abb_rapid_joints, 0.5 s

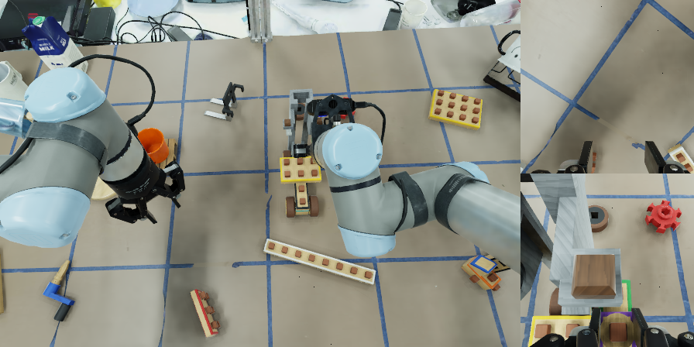R joints 104 -77 122 -165 -97 12, 543 -130 126, 49 0 -87, 1 -100 0, 31. L joints -94 -84 -115 -77 85 -38, 385 192 201, -12 -8 -99, 58 -82 -1, 49. Camera 177 -20 802, 42 4 -91, -2 -100 -5
T_ROB_R: MoveAbsJ [104.1,-76.8,122.5,-165.2,-97.1,11.7], vmax, fine, tool0;
T_ROB_R: g_MoveTo 30.6;
T_ROB_L: MoveAbsJ [-93.6,-83.9,-115.1,-76.8,84.8,-38.5], vmax, fine, tool0;
T_ROB_L: g_MoveTo 49.2;

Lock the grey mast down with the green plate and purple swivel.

T_ROB_R: MoveAbsJ [106.5,-75.6,120.9,-164.5,-98.2,13.7], vmax, fine, tool0;
T_ROB_R: g_MoveTo 0.0;
T_ROB_L: g_MoveTo 49.3;
